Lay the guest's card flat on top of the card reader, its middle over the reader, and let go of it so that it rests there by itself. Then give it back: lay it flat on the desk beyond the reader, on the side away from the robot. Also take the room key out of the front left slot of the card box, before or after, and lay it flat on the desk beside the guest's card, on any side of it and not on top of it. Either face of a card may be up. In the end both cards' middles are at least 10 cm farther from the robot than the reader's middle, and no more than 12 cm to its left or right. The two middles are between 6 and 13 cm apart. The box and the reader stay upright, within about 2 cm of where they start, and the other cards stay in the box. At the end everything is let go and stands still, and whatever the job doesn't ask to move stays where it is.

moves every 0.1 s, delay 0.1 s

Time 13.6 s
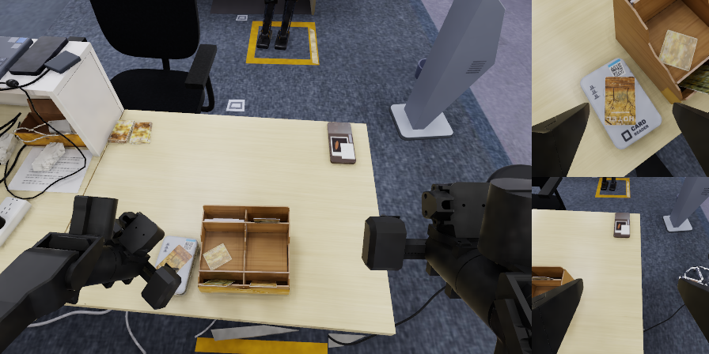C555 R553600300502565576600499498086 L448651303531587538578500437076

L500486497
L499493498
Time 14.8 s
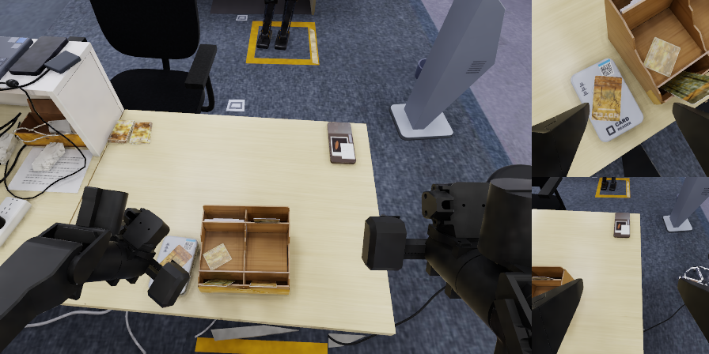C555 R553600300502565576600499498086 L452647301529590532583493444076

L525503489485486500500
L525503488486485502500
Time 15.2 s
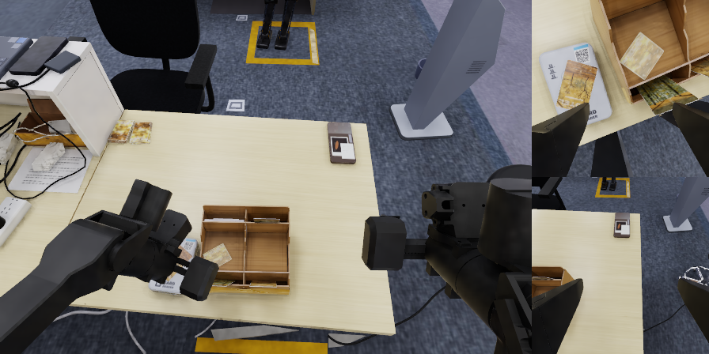C555 R553600300502565576600499498086 L462648296522596519592486463076

L522501485489485505500
L520501485490486505500
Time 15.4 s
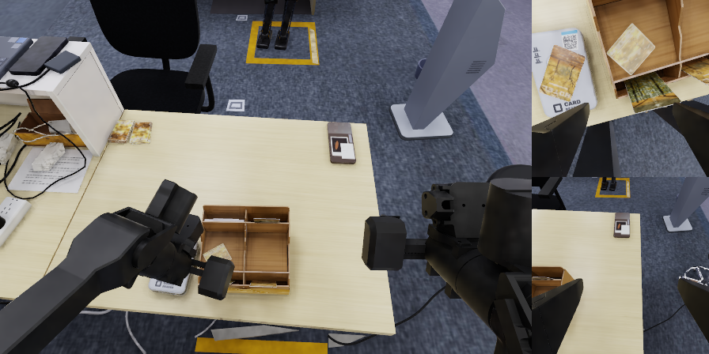C555 R553600300502565576600499498086 L467648293517598513596487474076

L518500487492488506500
L515499489494490506500
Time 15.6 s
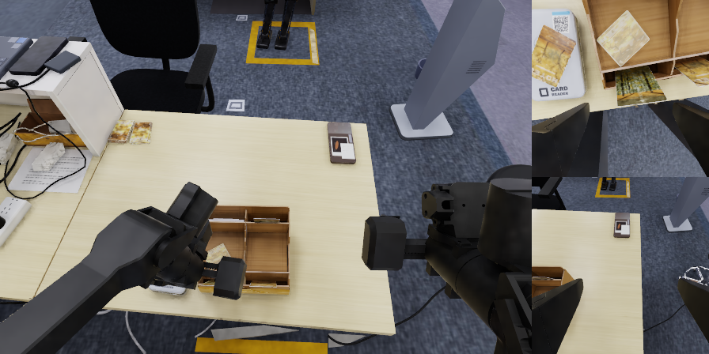C555 R553600300502565576600499498086 L471648291512599508598490484076

L511499491497492504500
L506500495498495502500
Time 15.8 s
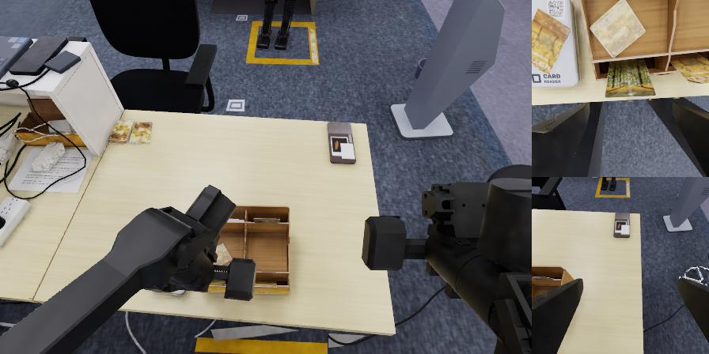C555 R553600300502565576600499498086 L474648289507600505599494490076

L502500498
hold
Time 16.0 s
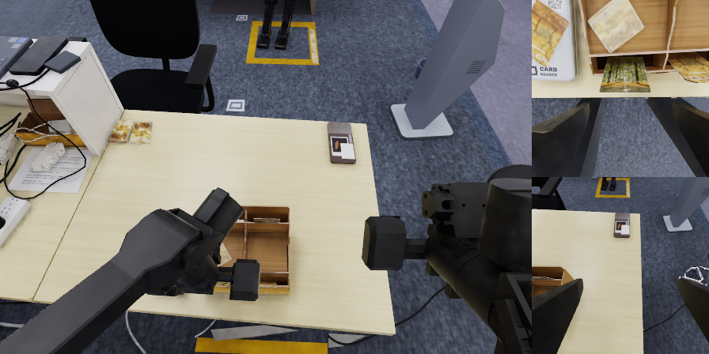C555 R553600300502565576600499498086 L475648288506600504600495494076

hold
hold
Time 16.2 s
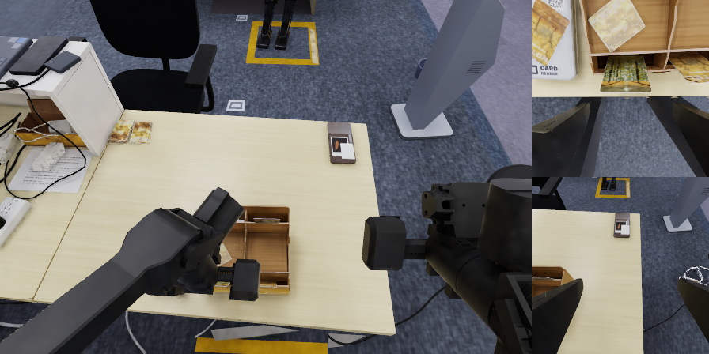C555 R553600300502565576600499498086 L474648288505600504600495494076

hold
L500506502
L500511504499500499500
L499514504498500499500
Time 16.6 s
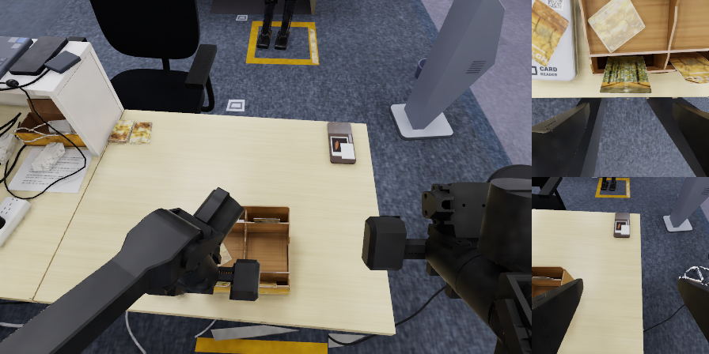C555 R553600300502565576600499498086 L474649288505600504600495494076

L499512503
L500512503498501499494
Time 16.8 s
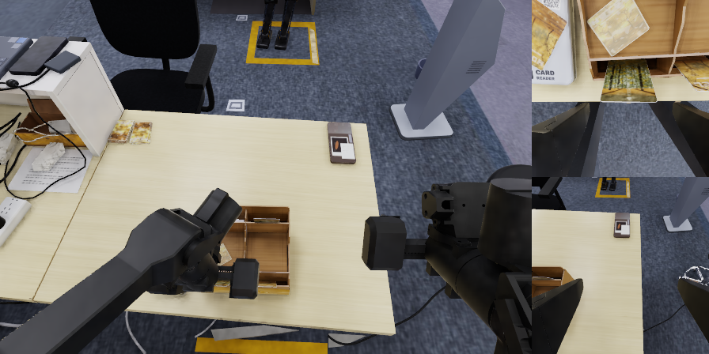C555 R553600300502565576600499498086 L474652289506600503600494494076

L500513504497501499494
L500515504497501499500
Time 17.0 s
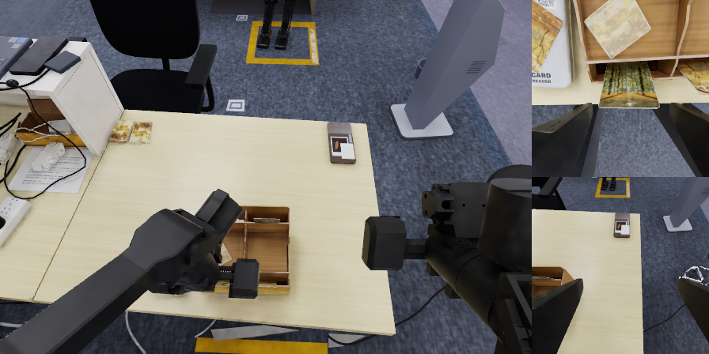C555 R553600300502565576600499498086 L474654290507600501600493493070

L499511504
L500506502499500499485
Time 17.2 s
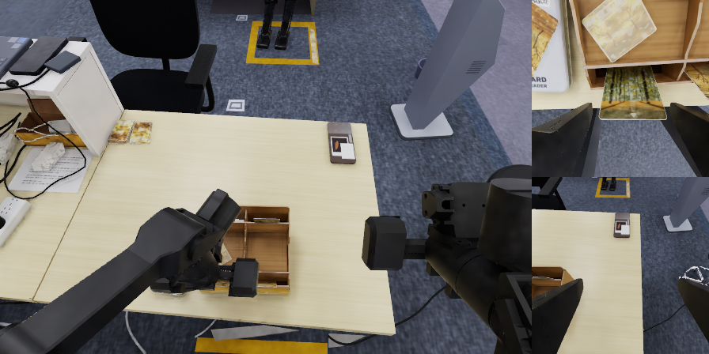C555 R553600300502565576600499498086 L474657290507600499600493493071

L500502500499500499492
L500500500500500499486
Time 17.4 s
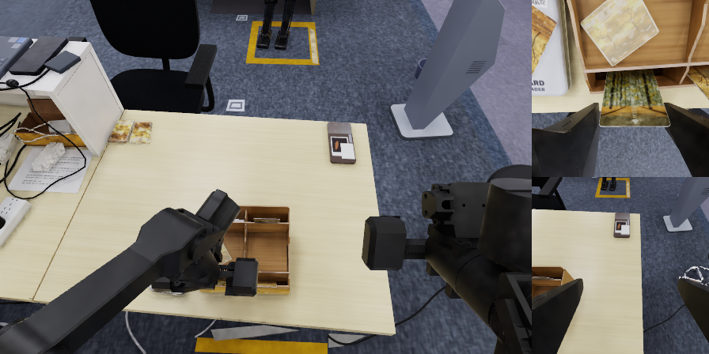C555 R553600300502565576600499498086 L474658291508600499599492493058

L500499500500499500492
L499500500500499500490
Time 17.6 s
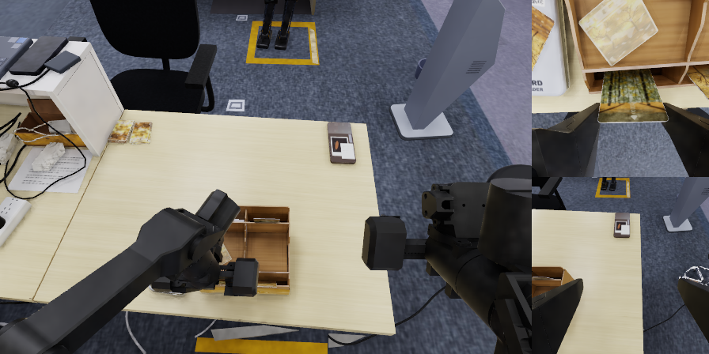C555 R553600300502565576600499498086 L474658291508600499599492493053

L500500500500500500493
L500501499500500500493
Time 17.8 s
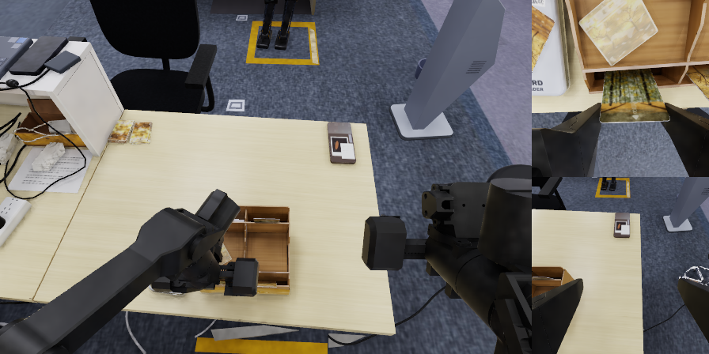C555 R553600300502565576600499498086 L474658291508600499599492493051

L500500500500500500494
L499494498500500500504
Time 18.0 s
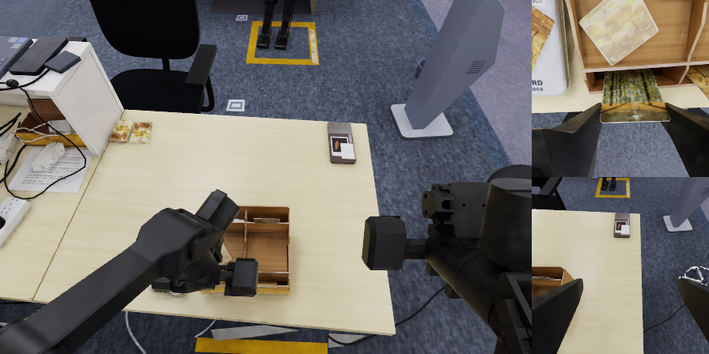C555 R553600300502565576600499498086 L474658291508600499599492493051

L499488496
L499489497502500500500
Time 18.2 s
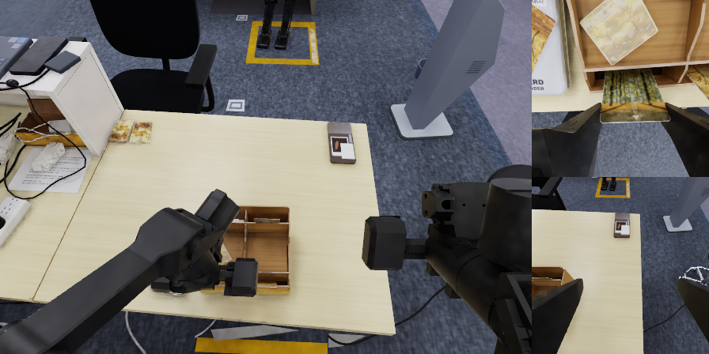C555 R553600300502565576600499498086 L474657290508600499599492493051

L499489496
L499488495
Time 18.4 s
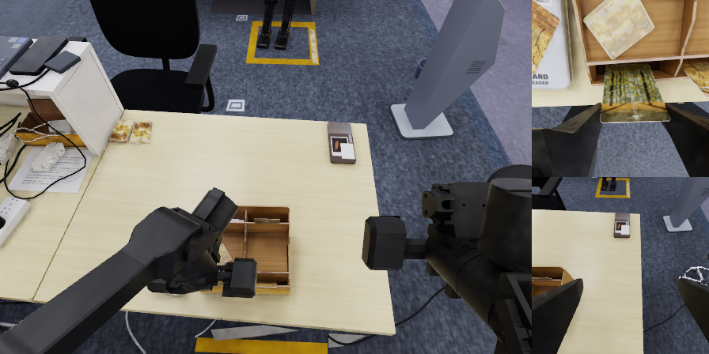C555 R553600300502565576600499498086 L474655289508600499599491493051

L498486495501500500500
L499485496502499500500
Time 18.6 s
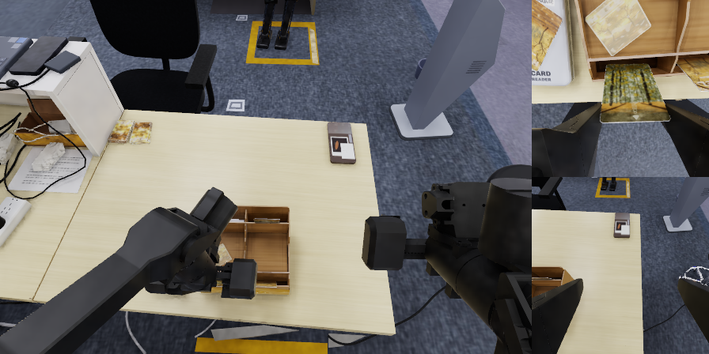C555 R553600300502565576600499498086 L474653289509600500599491493051

L499485495
L499489496502500500500
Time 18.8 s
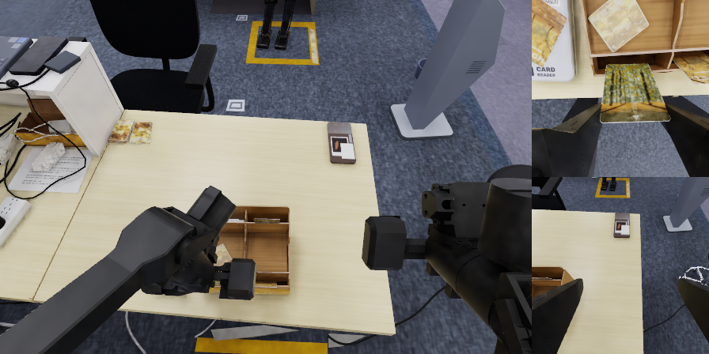C555 R553600300502565576600499498086 L473649288509600501599492493051

L499489496
L498489495
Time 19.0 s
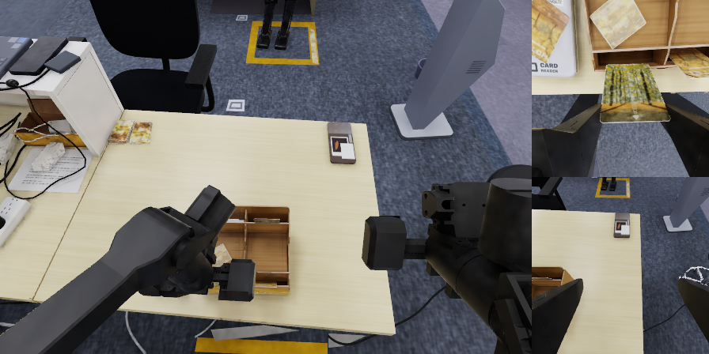C555 R553600300502565576600499498086 L473647287509600502599491493051

L499489496501500500500
L499495498
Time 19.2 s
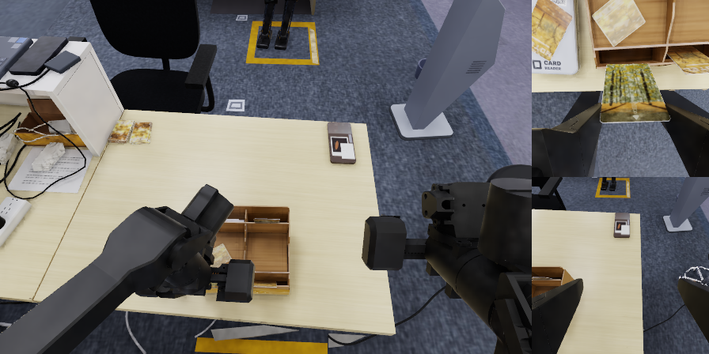C555 R553600300502565576600499498086 L473645286509600503599492493051

hold
hold
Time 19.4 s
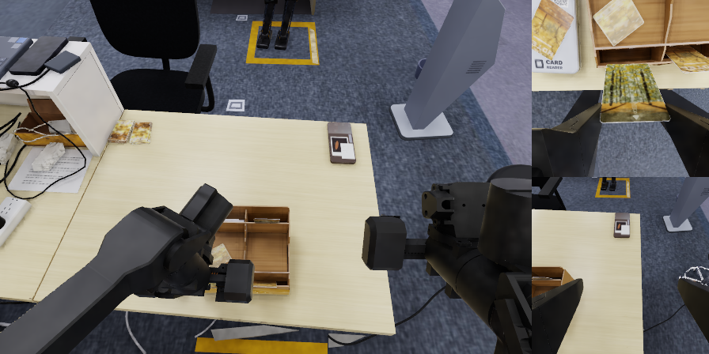C555 R553600300502565576600499498086 L473644286509600503599491493051

hold
L491497504503500500500
L467491513508499499500
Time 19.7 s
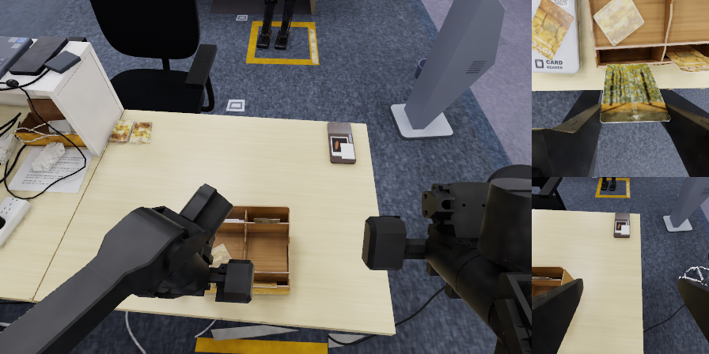C555 R553600300502565576600499498086 L472644286509600504599491493051

L440485520513498499500
L424483519517499501500
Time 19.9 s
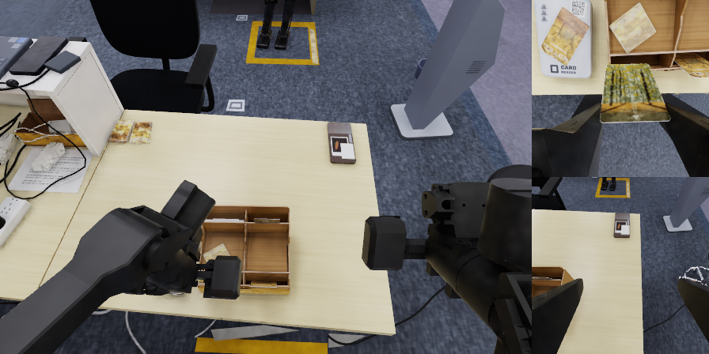C555 R553600300502565576600499498086 L465641289510599510599491494051

L427485511516499503500
L450490504511499503500
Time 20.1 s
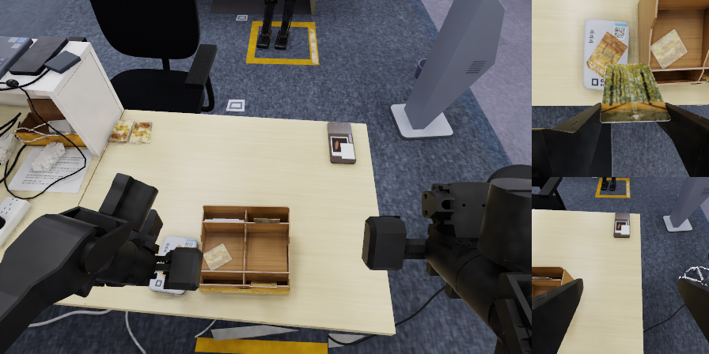C555 R553600300502565576600499498086 L449638292509597522599492494051

L479496501505499502500
L496500500
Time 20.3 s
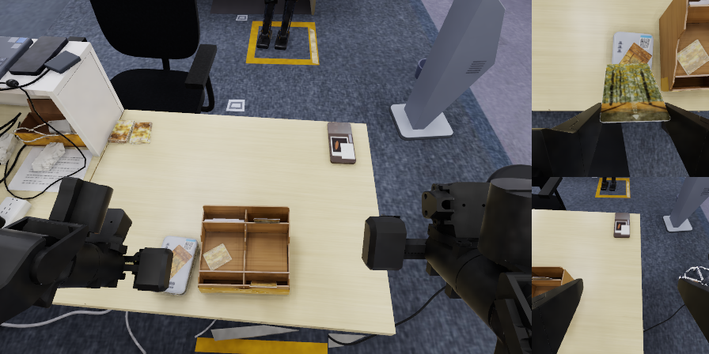C555 R553600300502565576600499498086 L441636293507596528600494494051

hold
hold
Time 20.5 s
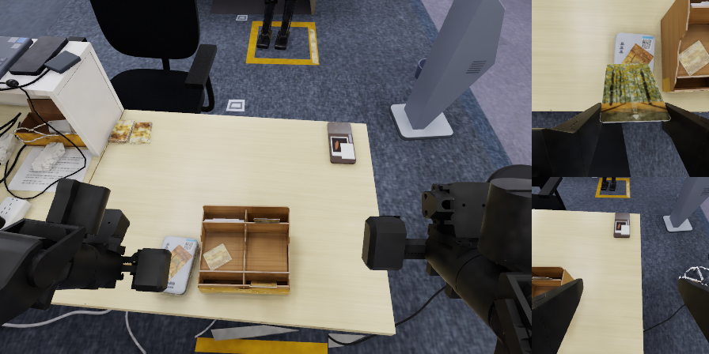C555 R553600300502565576600499498086 L440636293507596529600495494051

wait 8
L501500502
L500502509501500500500
L501505518504500500500
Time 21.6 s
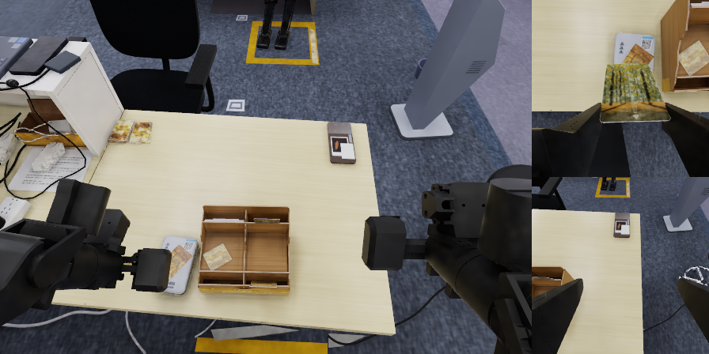C555 R553600300502565576600499498086 L441636294507595529600495494051

L501509527506500500500
L501512534508500500500
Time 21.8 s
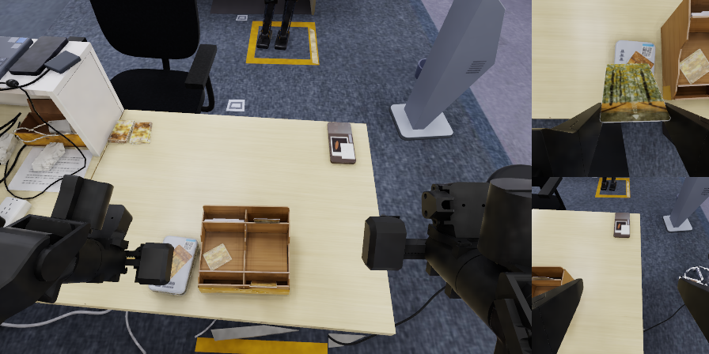C555 R553600300502565576600499498086 L441637296507595531600495494051

L501514541509500500500
L501517545511500500500
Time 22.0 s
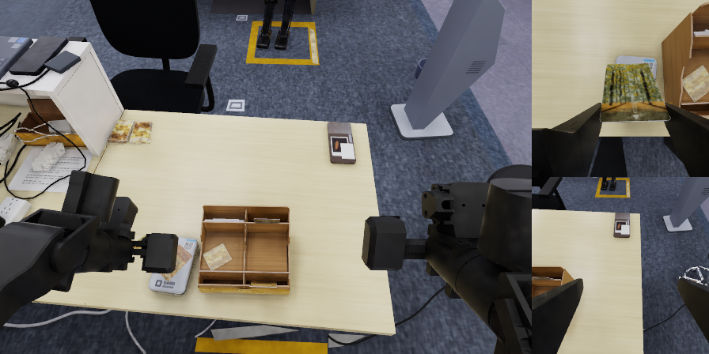C555 R553600300502565576600499498086 L441639302507593536600495494051

L500519547512499500500
L500520548513499500500
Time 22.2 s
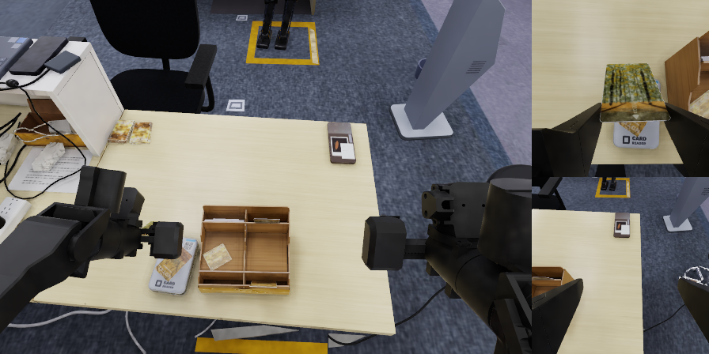C555 R553600300502565576600499498086 L441644314507589544600495494051

L498520549513499501500
L497521548513499501500
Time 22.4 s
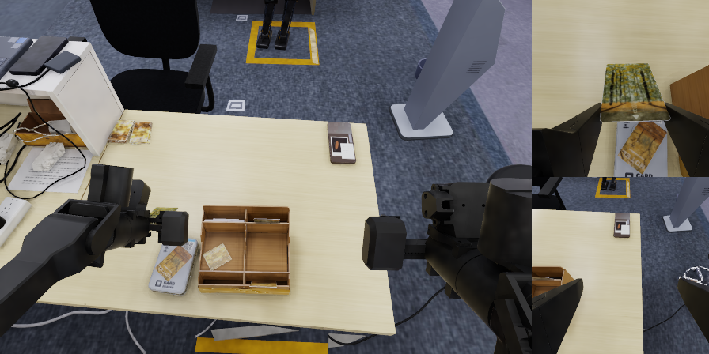C555 R553600300502565576600499498086 L441648323507585552600496494051

L498522546514499501500
L497521542514498500500
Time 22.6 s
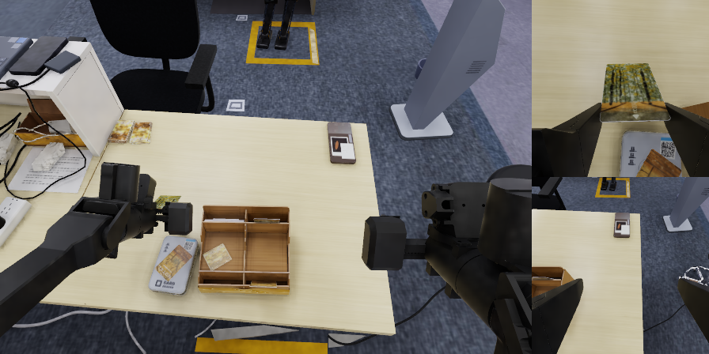C555 R553600300502565576600499498086 L441652330506581558600497494051

L497521538513499500500
L496520534513499501500
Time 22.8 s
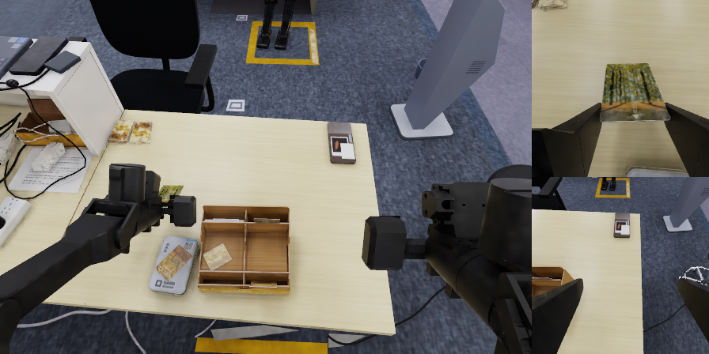C555 R553600300502565576600499498086 L440658341505574567600498495051

L495519530512499501500
L496516525511499501500
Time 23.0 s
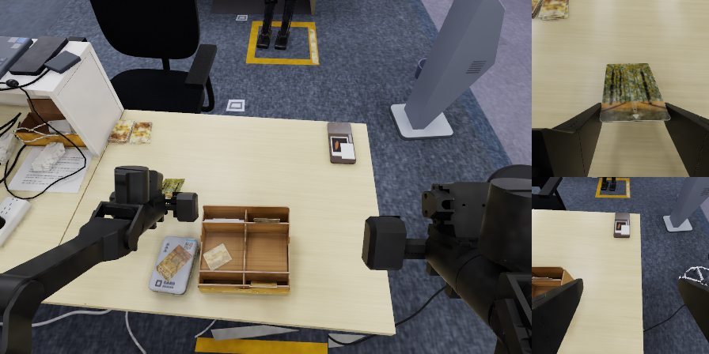C555 R553600300502565576600499498086 L439662347504568574600499496051

L496515520510498501500
L495513516509498500500
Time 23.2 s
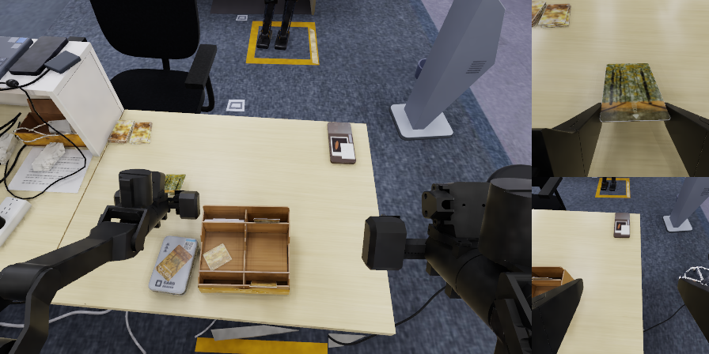C555 R553600300502565576600499498086 L438665352503562578600499497051

L496510513507499500500
L498508508505500501500
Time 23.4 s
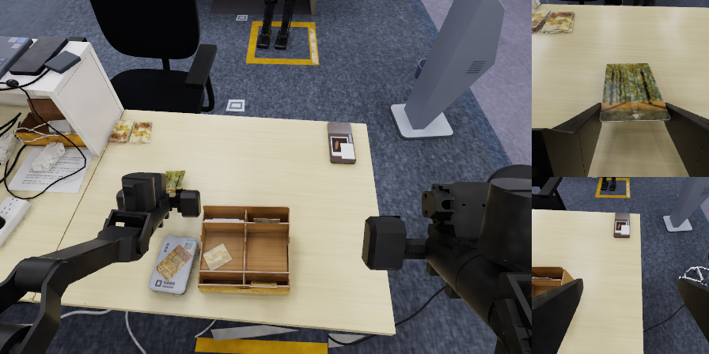C555 R553600300502565576600499498086 L438667354501558582600500498051

L499505505
L500502502
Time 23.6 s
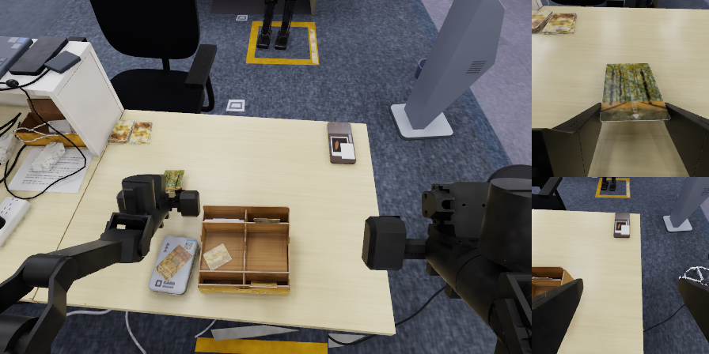C555 R553600300502565576600499498086 L436669356501555583600500499051

hold
hold
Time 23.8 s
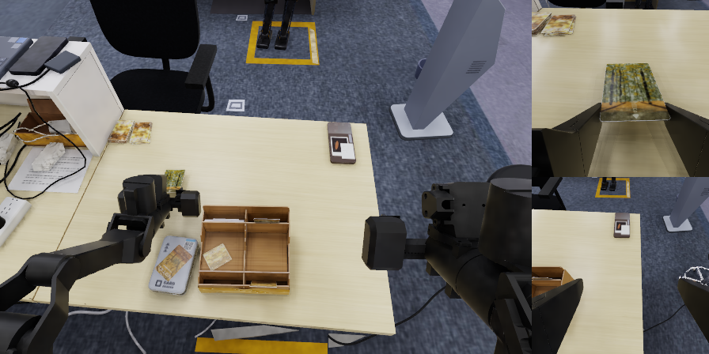C555 R553600300502565576600499498086 L437669357501554584600500498051

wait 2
L500502501
L500503502
L500505501
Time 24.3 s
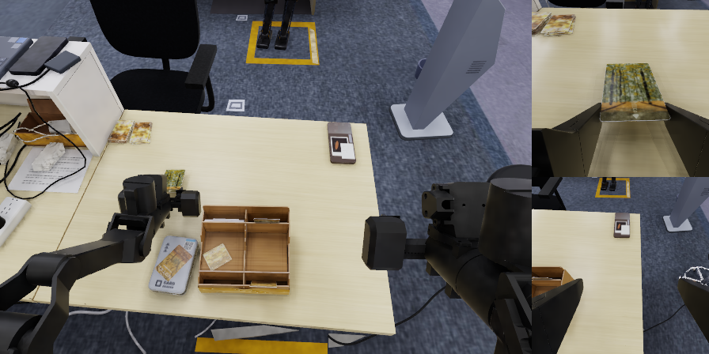C555 R553600300502565576600499498086 L437670357501554584600501498051

L501505501
L500504502
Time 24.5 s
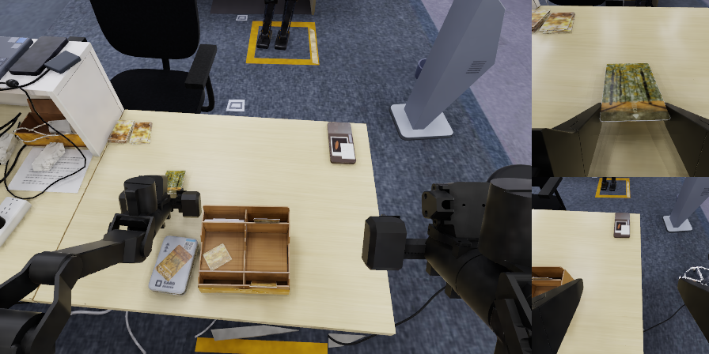C555 R553600300502565576600499498086 L437671357501554584600501498051

L500502502
L500503501
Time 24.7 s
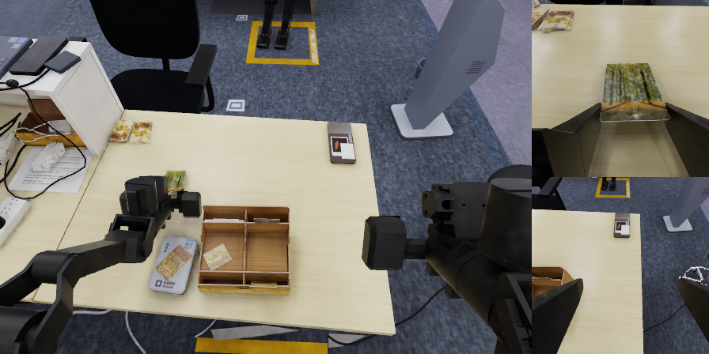C555 R553600300502565576600499498086 L437671357501554584600501498051

L500503500
L501504500
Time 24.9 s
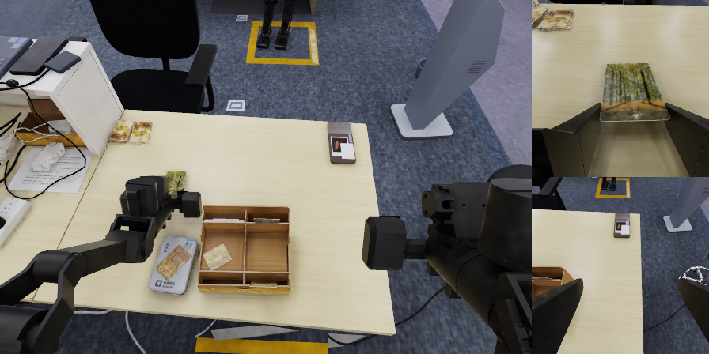C555 R553600300502565576600499498086 L437672357501554584600501498051

L500502500
L500502499
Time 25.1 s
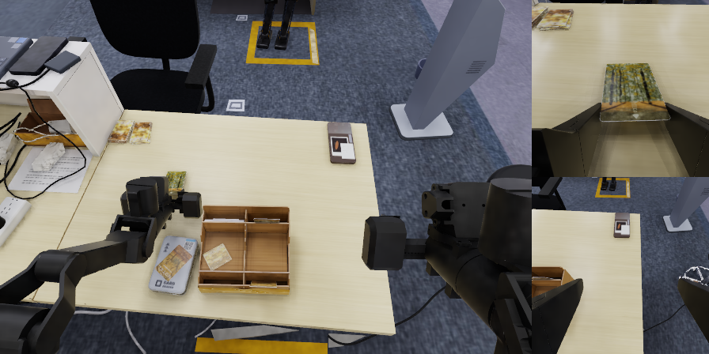C555 R553600300502565576600499498086 L437672357501554584600501498051

hold
hold
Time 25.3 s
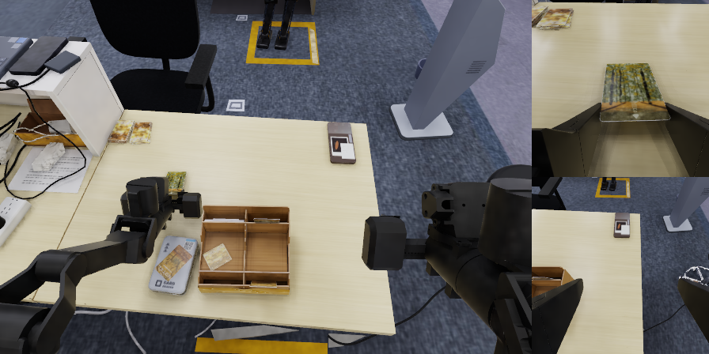C555 R553600300502565576600499498086 L437673357501554584600501498051

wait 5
L500499500500500500517
L499500500500499500517
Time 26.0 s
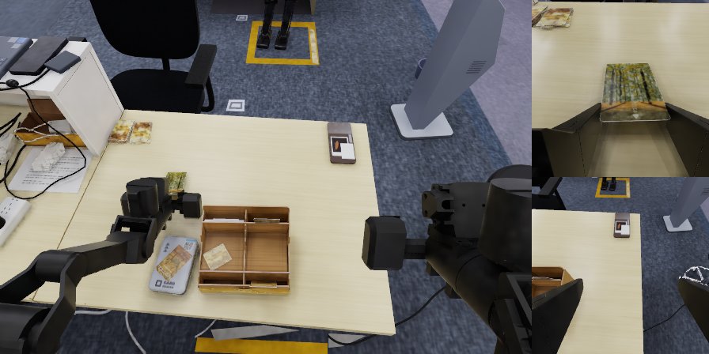C555 R553600300502565576600499498086 L437673357501554584600501498051

L500499500500500500512
L500498500
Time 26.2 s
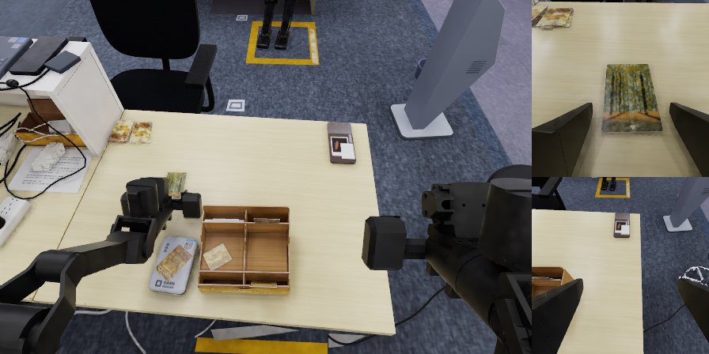C555 R553600300502565576600499498086 L437673357501554584600501499069

L498492500
L497489498
